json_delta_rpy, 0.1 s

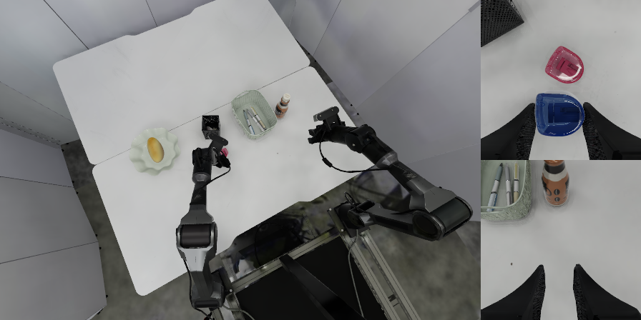R 348 -294 188, 52 2 -85, 4 -100 0, 24. L 444 88 56, 15 -20 -97, -79 -61 0, 41. Camera 204 111 924, 21 -12 -97, -43 -90 2

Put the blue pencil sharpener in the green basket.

{"right": {"grip": 0.26}, "left": {"position": {"x": -0.2, "y": -0.1, "z": -0.9}, "grip": 0.00}}
